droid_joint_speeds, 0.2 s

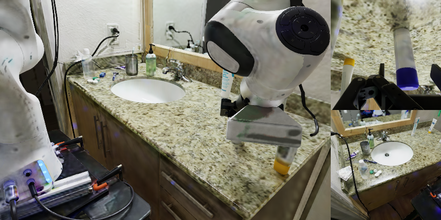R joints -46 15 -11 -121 58 121 -127, 434 -383 98, 60 38 -70, -53 85 1, 69. Camera -98 -579 373, 66 61 -43, 68 -73 2

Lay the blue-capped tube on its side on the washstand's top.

[0.15, 0.13, 0.04, 0.00, 0.19, 0.16, -0.06, 0.21]
